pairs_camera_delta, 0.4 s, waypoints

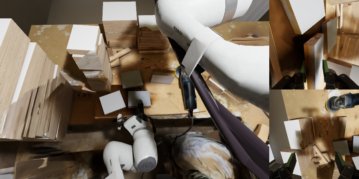R 164 -252 574, 9 4 100, -7 100 -3, 88. L 23 77 815, -7 -55 83, 0 -84 -55, 38. Camera 822, 2 -38 -92

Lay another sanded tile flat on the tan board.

R: position x=+0 y=+0 z=+0 | L: position x=+9 y=+44 z=-22 rotation rx=+0.0 ry=+0.8 rz=-0.3 grip=-1
